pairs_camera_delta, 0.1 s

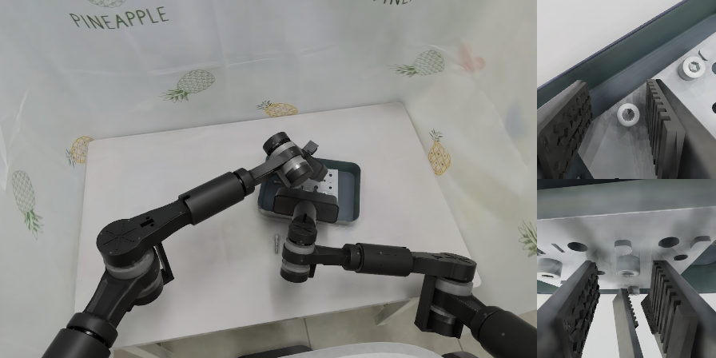R 102 33 1002, 13 -25 96, -98 -16 10, 29. L 106 -38 1044, 32 12 94, 76 56 -33, 30. Camera 943, 0 -51 -86

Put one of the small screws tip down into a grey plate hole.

R: position x=+0 y=-1 z=-3 rotation rx=+0.1 ry=+0.0 rz=+0.0 grip=+1 | L: position x=+0 y=-5 z=-9 rotation rx=-0.2 ry=+0.1 rz=+0.0 grip=-1
